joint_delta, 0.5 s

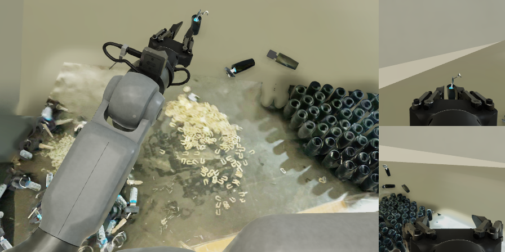R joints 43 -54 -66 124 55 -32 -51, 304 -452 231, 76 31 -57, 38 -92 2, 89. L joints 53 -53 -10 -108 -32 30 -3, 590 146 99, 87 -36 -33, -40 -91 -6, 23. Camera -2 219 839, 43 -9 -90, -4 -100 7

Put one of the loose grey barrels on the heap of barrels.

L459497548534493491482499
